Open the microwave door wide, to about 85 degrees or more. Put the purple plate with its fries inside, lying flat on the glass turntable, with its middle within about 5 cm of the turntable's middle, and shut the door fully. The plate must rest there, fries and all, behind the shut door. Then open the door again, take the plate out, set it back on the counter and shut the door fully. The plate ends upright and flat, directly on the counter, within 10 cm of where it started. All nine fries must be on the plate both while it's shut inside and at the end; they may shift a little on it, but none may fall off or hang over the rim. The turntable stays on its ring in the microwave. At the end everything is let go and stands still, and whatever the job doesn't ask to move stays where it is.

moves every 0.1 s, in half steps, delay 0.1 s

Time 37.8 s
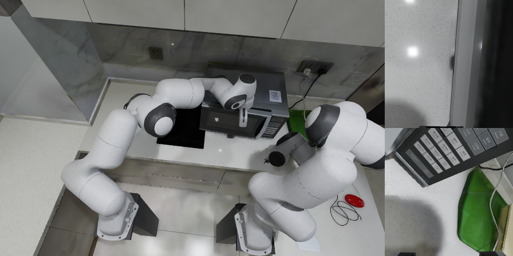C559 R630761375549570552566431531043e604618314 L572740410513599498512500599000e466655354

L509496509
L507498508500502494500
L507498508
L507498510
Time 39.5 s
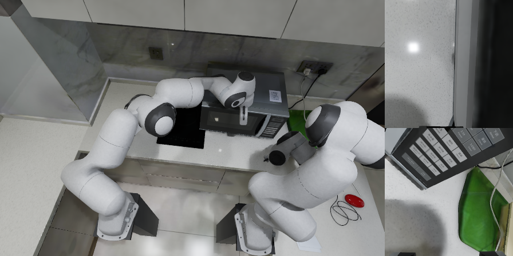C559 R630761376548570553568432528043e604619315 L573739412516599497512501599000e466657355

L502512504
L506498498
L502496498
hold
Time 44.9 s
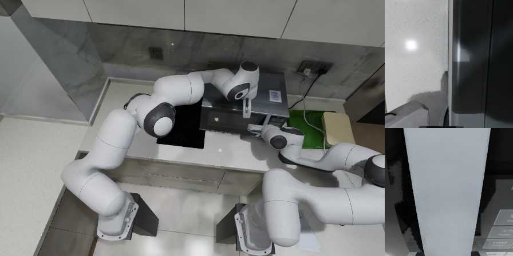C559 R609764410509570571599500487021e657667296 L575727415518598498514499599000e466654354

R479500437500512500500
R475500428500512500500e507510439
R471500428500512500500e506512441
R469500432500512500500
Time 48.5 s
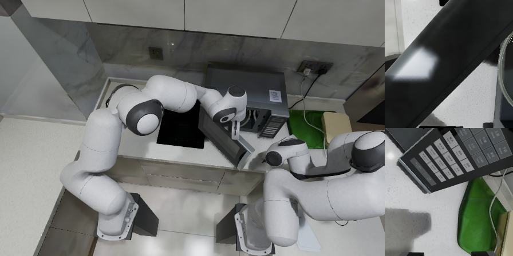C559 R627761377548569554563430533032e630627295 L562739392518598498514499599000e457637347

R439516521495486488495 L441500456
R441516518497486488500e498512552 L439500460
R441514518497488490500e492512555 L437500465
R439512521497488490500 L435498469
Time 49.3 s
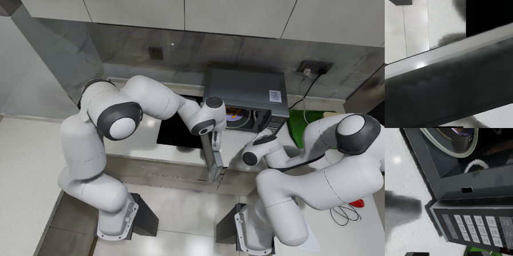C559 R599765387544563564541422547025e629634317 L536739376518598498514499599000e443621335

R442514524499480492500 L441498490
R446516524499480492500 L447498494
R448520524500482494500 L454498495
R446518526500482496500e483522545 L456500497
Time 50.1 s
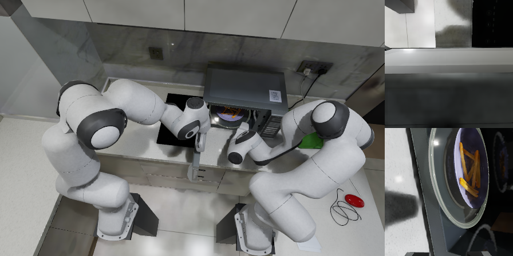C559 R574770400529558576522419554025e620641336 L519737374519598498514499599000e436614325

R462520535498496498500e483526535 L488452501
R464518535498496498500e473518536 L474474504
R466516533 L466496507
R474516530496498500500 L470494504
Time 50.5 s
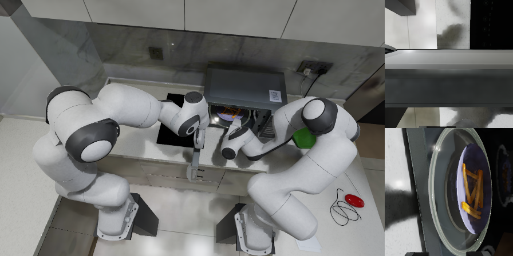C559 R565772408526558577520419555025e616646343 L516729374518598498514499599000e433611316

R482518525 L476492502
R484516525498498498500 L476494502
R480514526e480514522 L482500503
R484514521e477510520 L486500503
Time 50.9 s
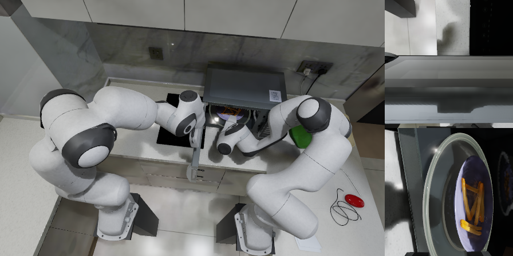C559 R560774414525558577519419555025e615650347 L512728375518598498514499599000e432610313

R487514519 L490498503
R493512513 L490498503
R497514508496498498500 L492498501
R496512506 L492500501
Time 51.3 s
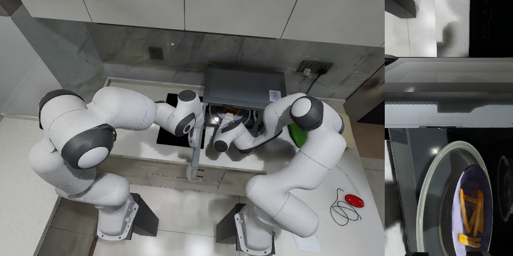C559 R557775419525558577519419555025e611651350 L511728375518598498514499599000e432610312

R497508508 L492500503
R497510508e489506509 L490500503
R497512508e487506509 L490498503
R498510504 L492498501
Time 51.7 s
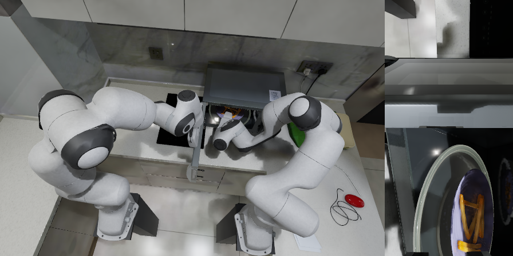C559 R555776421524558577518419556025e610652351 L511728375518598498514499599000e432610312

R502508498 L494498500
R508508493 L496500500
R506506494 L496500500
R504506494 L496500500
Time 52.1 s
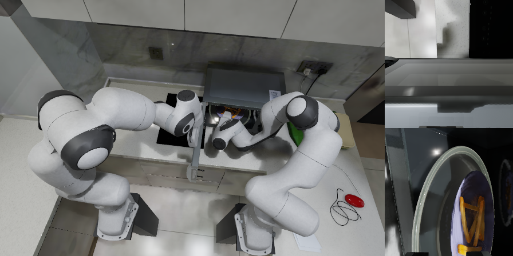C559 R555776422524559577518419556025e608653351 L510728375518598498514499599000e432610312

R504506494 L496500502
R504504496
R502504498
hold
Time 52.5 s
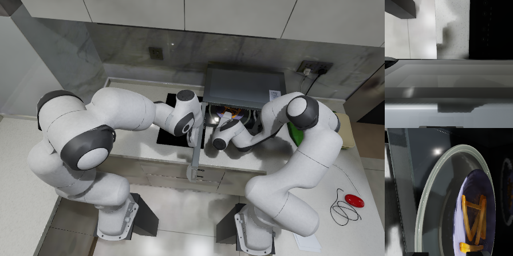C559 R555776421525559577518419556025e609653351 L510728376518598498514499599000e432610311

hold
hold
hold
R505506518496500502500
R511512533492500503500
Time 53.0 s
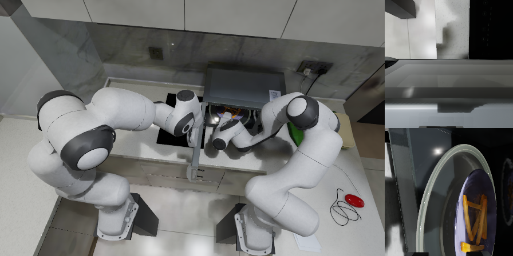C559 R555777421525559577518420557025e609653352 L510728376519598498514499599000e432610311

R513518543490500503500
R513522539492500503500
R509520533494500502500
R509518533494498502500
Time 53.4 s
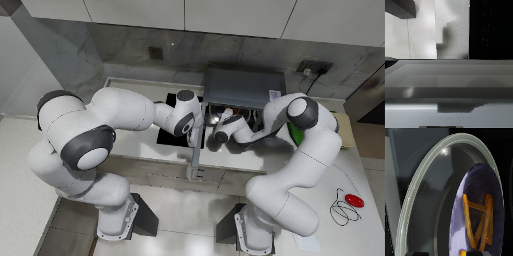C559 R558780429524564573520423561025e611657353 L510728376519598498514499599000e432610311

R506514530e491512509
R506514526496500502500e489510509
R504512522
R504512522496500500500
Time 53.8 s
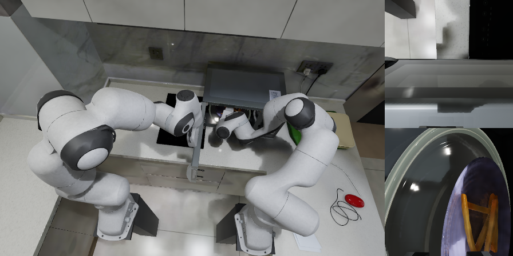C559 R560783435523566571520425563025e611661355 L510728376519598498514499599000e432610311

R507512518
R505510518
R501506516
R501506516
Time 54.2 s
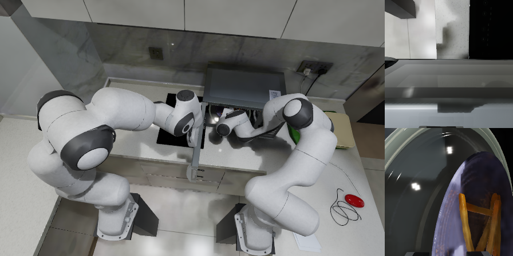C559 R561785439523567570520426564025e611663356 L510728376519598498514499599000e432610311

R501508508
R500510500
R498508494500498502495
R497508492500498502495
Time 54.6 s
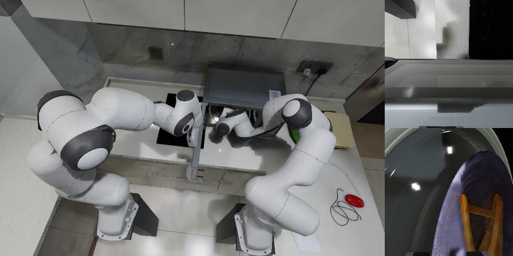C559 R561786440523567570520426564024e611665356 L510728376519598498514499599000e432610311

R497508492500500500490
R500504498502500500492
R500504496500500500495
R500500498500500500495
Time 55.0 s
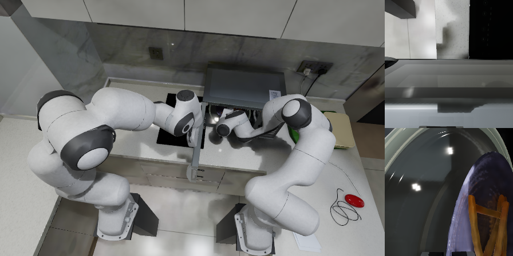C559 R561787439523567570520426564006e610665356 L510728376519598498514499599000e432610311

R500488500510500497495
R500476500520500495495
R495470492525500492500
R491470489523500492500
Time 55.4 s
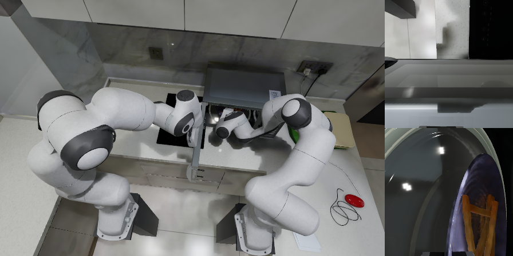C559 R561784439525560576518420558004e610664356 L510728376519598498514499599000e432610312

R494480494514498497505e474476500
R498492498e482484499
R504498504
hold
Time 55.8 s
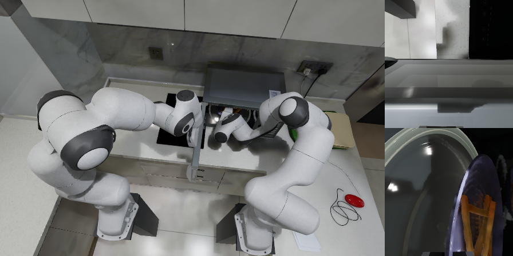C559 R560781438526554580516416551004e606660356 L510728376519598498514499599000e432610312

hold
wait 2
R499498480 L484500503501500508500
R497498458 L468500506501500516500
R499496436 L459500509504498524500
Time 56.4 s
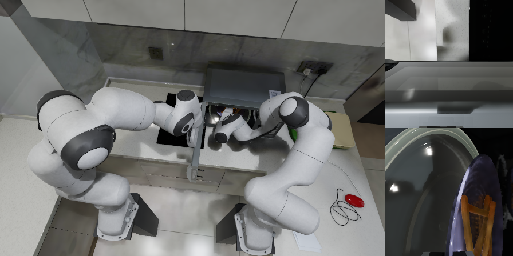C559 R560781436525554580516416552004e606659356 L508728376515599498514500599000e432610311

R501494432502502500500e481464489 L458500507506498526500
R501496430e477464490 L464506507504500530500
R501496430502504498500 L467508509504500532500
R501496430 L481516509504498526500
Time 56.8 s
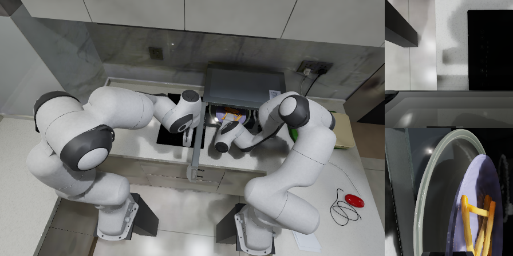C559 R560781423525554580517416551004e604654354 L501729377499600501514499599000e431609311

R505498429 L492524505503498518500
R507496431500504500500 L496528500503500512500
R509494431e477472490 L498522502503500510500
R509496431502506500500e471472490 L498516502503500508500
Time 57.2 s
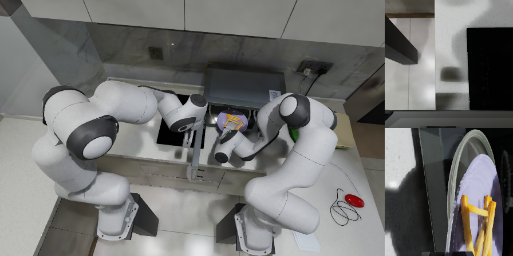C559 R560781407528554579518416551004e602649352 L498734378484599503514499599000e432611318

R511494431502506500500 L498516502501500508500
R515498433500508498500 L498516502500498506500
R523498432500508500500 L498516504502498506500
R527496438502510500500 L498508502
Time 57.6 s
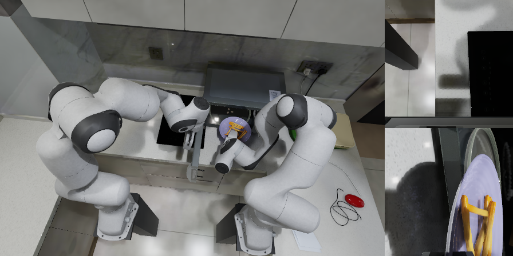C559 R563781393531554578520416550004e599645351 L498738378480598503514500599000e433613323

R529494438502512498500e487484493 L500502500
R538496443500516498500e489486493 L500496502
R542496447500516500500 L498496502
R550496450500520500500
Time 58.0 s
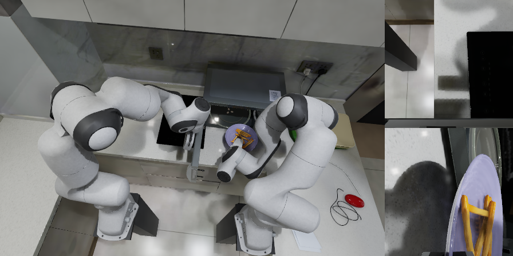C559 R570781380539554575525416548004e598644349 L498739378479598504514499599000e434613324

R557498454502522498500
R562496469502524498500
R565498481500528500500
R569498489498532500500e513486485
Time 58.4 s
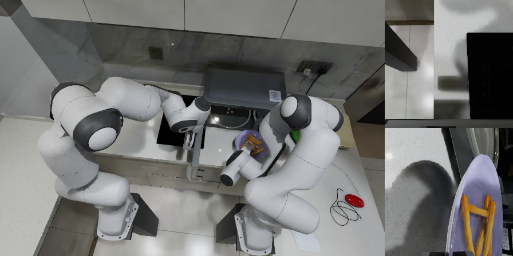C559 R582781372551553567532415542004e601643348 L498739378479598504514499599000e433613324

R570500493498534500500e509488487
R564500493500536498500
R564500493500538498500
R568502491500538500500
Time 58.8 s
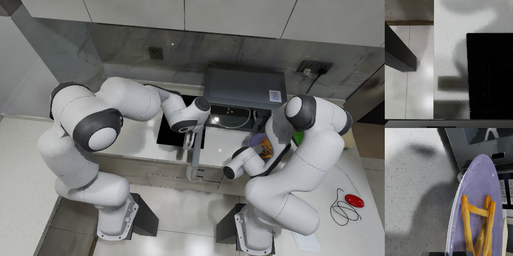C559 R595781371565553554541415534004e604641345 L497739378479598504514499599000e433613324

R568504493498536500500
R568504493498534500500
R564504493498534500500
R564510495498532500500
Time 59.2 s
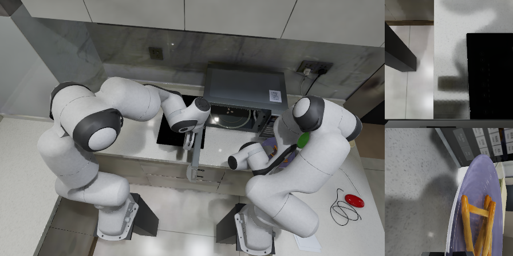C559 R612781369579553532549415520004e611641342 L497739378479598504514499599000e433613324

R564514499498530500500e518510497
R560520504498528500500e518514501
R556520504498528502500
R552520502498524502500
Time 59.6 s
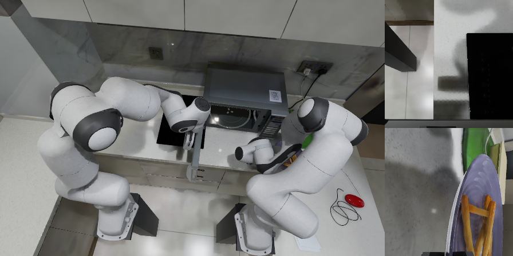C559 R625784369583554513553416508004e616643341 L497739378479598504514499599000e433613324

R552520502498522502500
R546522503498520502500
R540522505498518502500
R534524503498514502500
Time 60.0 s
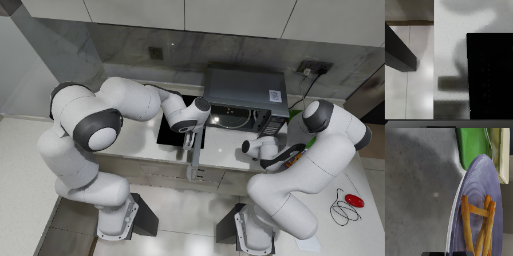C559 R636788370584555500555416499004e622647340 L497739378479598504514499599000e433613324

R532526500498512504500
R520528499499506514500
R512528499500502524500
R504526500502500532500
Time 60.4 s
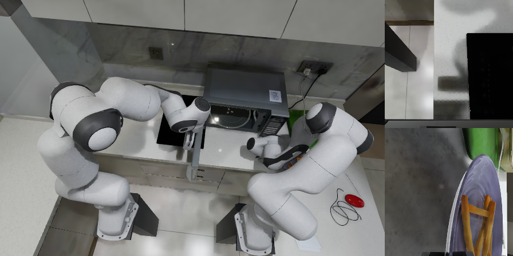C559 R641794371579561494561421496004e626651339 L497739378479598504514499599000e433613324

R502526498503500534500
R500516498501498520500e511498487
R500514500501498514500e506502496
R490518501499500516500
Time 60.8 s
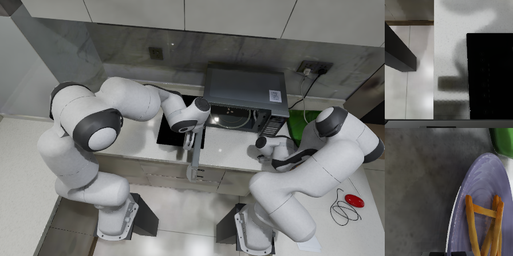C559 R642798370566575495575434495004e632651334 L497739378479598504514499599000e433613324

R494516500501502516500
R502516496499500514500
R496518496499498516500
R494518498501500516505
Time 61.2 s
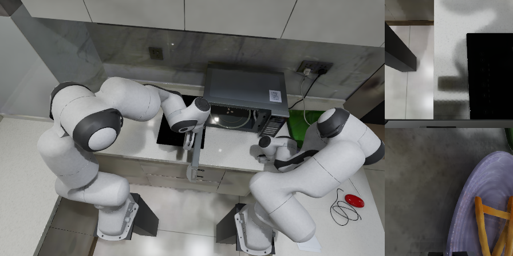C559 R641801371558581496581442494006e634652333 L497739378479598504514499599000e433613324

R496518498501500514500
R496518498499500514500
R498514498499500510500
R498506498498500504505
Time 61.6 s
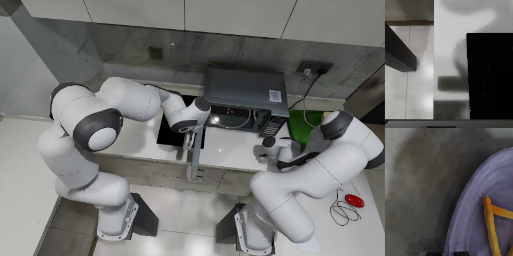C559 R641803371550586496586450494008e636653331 L497739378479598504514499599000e433613324

R498502498
R496502498
R498502498
R498502496
R498502498
R498502498
R500500498500500500514 L514500497
